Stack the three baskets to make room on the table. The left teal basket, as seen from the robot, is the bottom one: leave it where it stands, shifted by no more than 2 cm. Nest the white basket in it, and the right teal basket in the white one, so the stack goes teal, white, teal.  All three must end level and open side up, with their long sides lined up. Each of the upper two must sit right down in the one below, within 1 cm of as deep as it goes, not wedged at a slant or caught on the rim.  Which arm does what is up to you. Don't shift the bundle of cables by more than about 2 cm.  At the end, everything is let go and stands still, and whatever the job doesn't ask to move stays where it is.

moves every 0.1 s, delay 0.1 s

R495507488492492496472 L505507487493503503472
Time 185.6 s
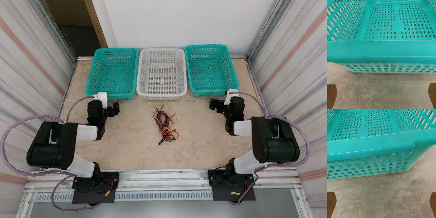C560 R582699378503548588599507493093 L426700376491546588600506507093

R489513477484483492472 L509514475486507506472
R485499467481471486485 L522506456480515512486
R483480463482462482500 L536494444478523516500
R485462472486457480500 L549478444480532520500
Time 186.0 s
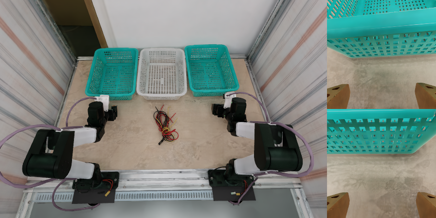C560 R580702373497559581600501503066 L427702371492554584599510502066

R485455479489454478500 L553475447479536523500
R486463482487454478500 L556473461479538524500
R486470481485455477500 L558470472481540524500
R488473483485455477500 L557474480481541525500
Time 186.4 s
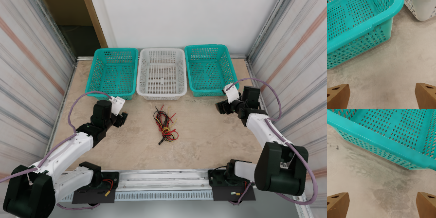C560 R579685370481569570587479544066 L448687358513565575588528461066

R490478486483456477500 L557480486480542525500
R492484488482457477500 L554486492478543526500
R493485489481457477500 L552488495477543526500
R493485492482458477500 L549488500477543525500
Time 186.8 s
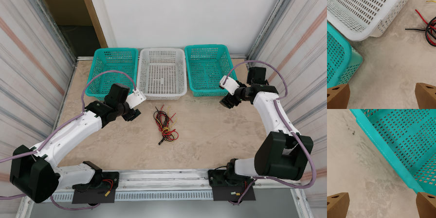C560 R578675372475582552556469576066 L468677359523580556557536426066

R493486495482458477500 L548489503477543524500
R493488499484463479500 L543491508479539521500
R495490502486468481500 L539493510481534519500
R495492502490477487500 L531495509487524513500
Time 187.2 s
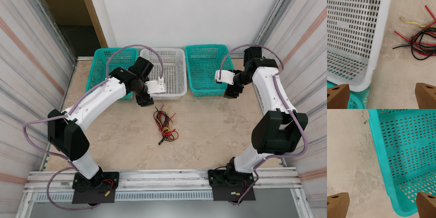C560 R576669378479592534517469594066 L486670370523591534517531406066

R495493502493485492500 L525495508492516507500
R496496496494492496500 L511499496493509505500
R497498493495495498500 L503501490494506503500
R497500491495497499500 L500504486494505503500
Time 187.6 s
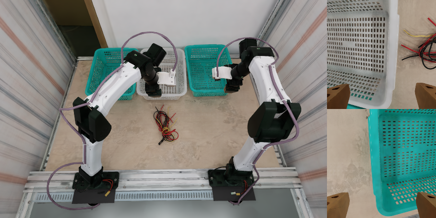C560 R576667382483594528501471596066 L494667377522593529502529404066

R497499492496497499500 L500505487494504503500
R497499493496498499500 L501504488495503502500
R496499493496498499500 L502504489495503501500
R497499494497498500500 L502503492496503501500
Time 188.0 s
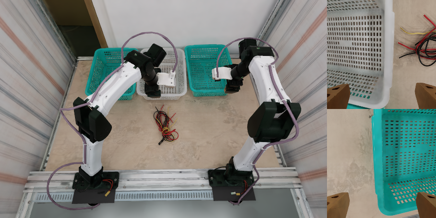C560 R576667381483595527499473596066 L494668375520594526500527404066

R498500496 L502502495497502500500
R500501497 L501501498
hold
hold
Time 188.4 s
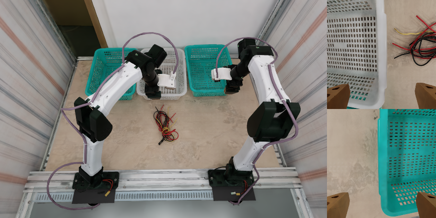C560 R575667380483596524498475597066 L494668373521595523498524403066

hold
hold
R499498520514501500500 L507498518514497498500
R498496539529502499500 L514495534527494496500
R493509541540502499500 L517510536538492497500
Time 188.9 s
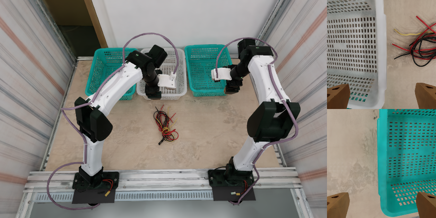C560 R575669381483595526498473596066 L495671374520595524497525403066

R488513539550502499500 L519509536548491495500
R485522534543502500500 L516513533542492495500
R486526535534502500500 L515514537535494494500
R491521531522503501500 L509507536524494494500
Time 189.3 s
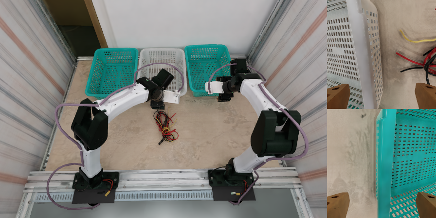C560 R571685383484586548495451587066 L499689375515588545494546412066

R494518521511503501500 L501508527514495497500
R498508517508503501486 L498504520509495498486
R499504510506503501486 L496503515507496499486
R500500507505503501492 L495500512506496500493
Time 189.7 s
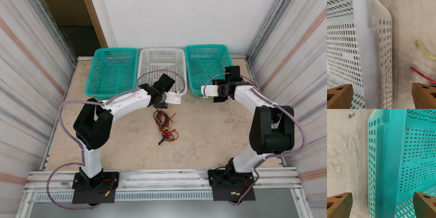C560 R569691387484582555494444583059 L501692379517583554496555417059

R500499506505503501500 L495498511506496500500
R500499505504503501500 L494499511506496500500
R500499505504503501500 L494499511506496500500
R500499504504502501486 L495499509505497500485
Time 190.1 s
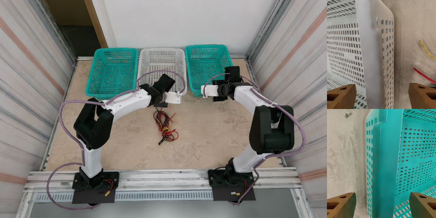C560 R569692388484581556495443582052 L501693380516582555497556418052

R500499503503502500486 L496498507503497499485
R500497503503501500492 L498497506502498499493
R500496503 L499498503
R500497501
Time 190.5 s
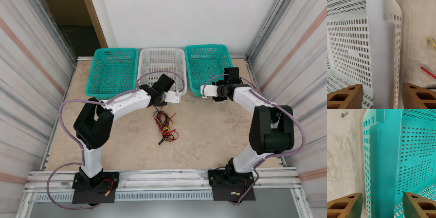C560 R569692389485580558497441580038 L500692382515580558499559419038

R501498500
R501498499500500500462 L500501499500500500463
R500498499500500500462 L500500499500500500463
R501498499500500500485 L500501499500500500486
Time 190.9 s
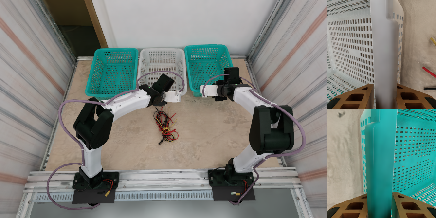C560 R569692389485580558497441580013 L500692383515579559499560420013

R500495502502499500490 L500502497499501500490
R500495502501499500490 L500502497499501500490
R500495502501499500490 L500502497499501500490
R500493501 L497498494497501502490
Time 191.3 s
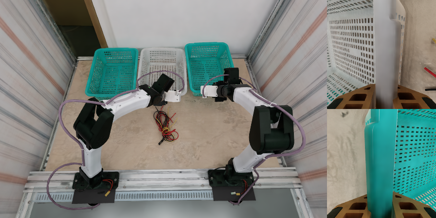C560 R569693388485580558497441581011 L500692383515579560500560420011

R500491501502499500490 L494494491496501504490
R500484501503499500490 L491478489495500505490
R499478501505499500490 L489461487494500506490
R499471501506499500490 L490438488495500506490
R499464504509499501490 L491422489498500504490
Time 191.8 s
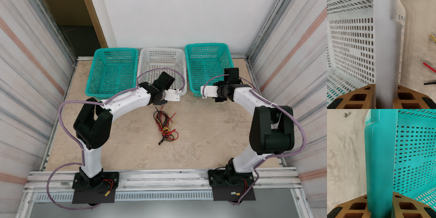C560 R569692387485581557497442582011 L499689382512582557498557418011

R500463508510500501490 L496411494502500500490
R499464511511499501490 L500407501507500497490
R499469511510499501490 L502419504509500495491
R499473511509499501490 L500443499506501497492
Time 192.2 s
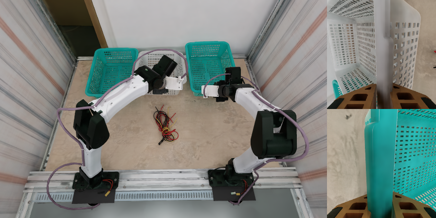C560 R569689386485580558497441581011 L501665384514579560499561421009

R498473512509499501490 L495474492500500500493
R498473512509499500490 L495488490497500501493
R498473512509499501490 L495493490497500501494
R499474512509499501490 L496493491497500501494
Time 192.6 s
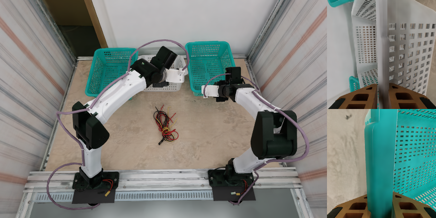C560 R569688386485580559497440580011 L501657386515575564500565424008

R499478511507499500490 L496493491497500501494
R498486509505499500490 L496493491497501501494
R498493506503499500490 L497495492
R499499503 L498496494
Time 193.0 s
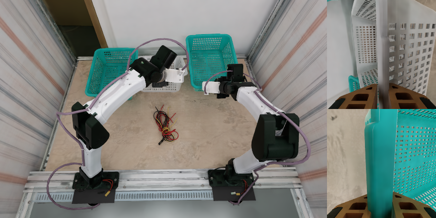C560 R569682388485576563497436577011 L501656385515576563499564423008

R499500502 L498497495
R499501502 L498497497
R500501502 L499497497
L499497498
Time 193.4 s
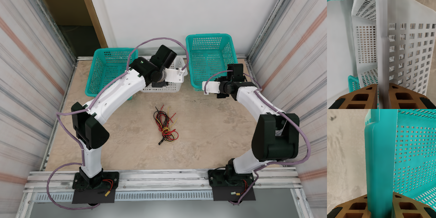C560 R569682388485576563497436576011 L500656384515577562499563422008

L499497498
L499497498
R500502500 L499498498
R500503499 L499498498
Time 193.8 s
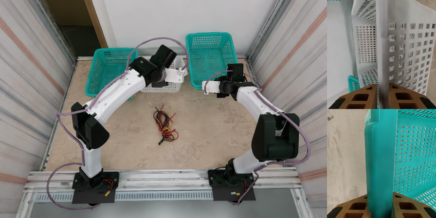C560 R569681389485575564497435576011 L500656384515577562499563422008

R500503499 L499498498
R500503499 L499498498
R500503499 L499498499
R500503499
R500503499
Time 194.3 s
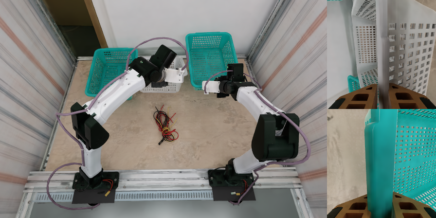C560 R569681389485575564497434575011 L500655384515577562499562422008

R500503499
R500503499
R500503499
R502503499 L502498503505498498494
R504503498499498500490 L504495505509497496494
R511503498 L507499500515496495494
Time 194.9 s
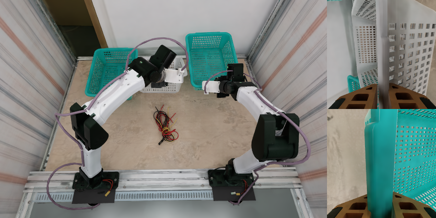C560 R569681389484575564496434575011 L500655383515577562499563422008

R518503498 L510501498520495494494
R523503498 L514507496524494493494
R523503498 L519509497526494492494
R516504498498500500490 L522513506527494492494
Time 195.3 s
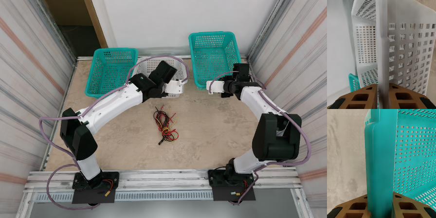C560 R575681389485574565496434575011 L500661376514570570498571430008

R510504498 L525515515528495491494
R503504498 L522518523527496491494
R500504498 L518521526527497492494
R499504498 L513526525523498494494
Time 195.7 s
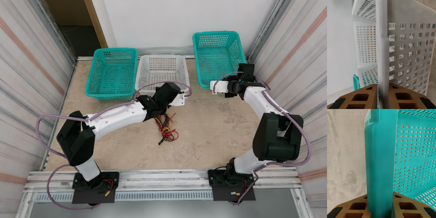C560 R578681389485574566497433574011 L504670374514558580500581442008

R500504498 L510532522519498496494
R500504498 L508532516513498497494
R500504498 L506533510508498498494
R500504498 L504530506504499500494
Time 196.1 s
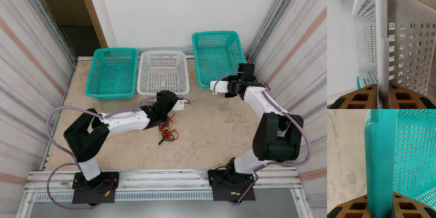C560 R578681389485574565496433574011 L505681377515545588500589455008

R500503499 L503530503
L502527503
L502525503
L503524504499499501536
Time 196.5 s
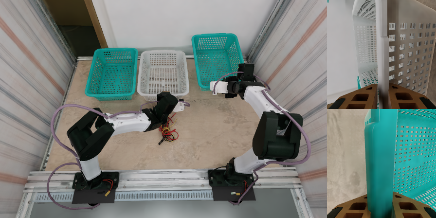C560 R578682389484576563496435576011 L505683377514542590501591458008

L503523504499499501536
L503522504499499500523
L503516504
L503511504
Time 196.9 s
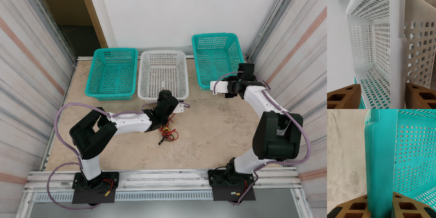C560 R578682389484575564496435576011 L505687377513544589498590456042

L503504504502499497500
L496509490489500500505
L489517475476502504505
L480506461458503506521
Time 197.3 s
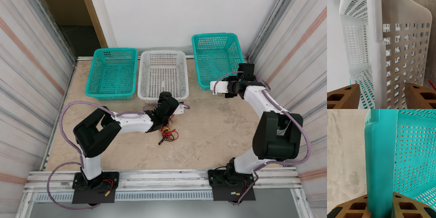C560 R578682389484575564496435576011 L505692376513548587497588452045

L475483453446503505519
L472463456441503502510
L467452460439502500500
L467452470444502499500
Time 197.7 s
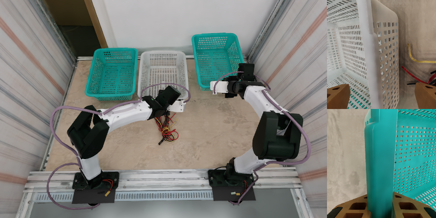C560 R578682389484575564496435576011 L504686371515577562495563423065

L471459477449502499500
L479482486462502501500
L486500489474502502500
L488508481481503504500
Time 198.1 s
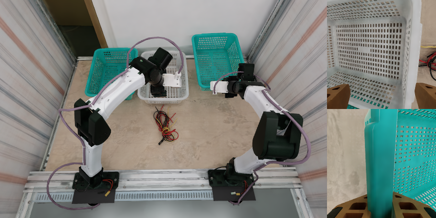C560 R578682389484575564496435576011 L500668378522590537503537407065

L492504480487504503500
L492500481491504502500
L494499484493503502500
L495498486493503502500
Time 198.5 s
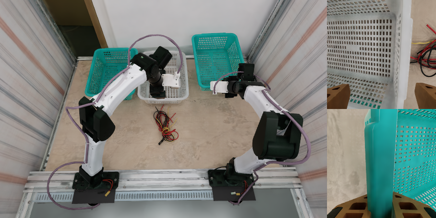C560 R578682389484575564496435576011 L499670376521593529502529404065

L494498486494503502500
L495499488495503502500
L495502490495502502500
L496501493497501502500
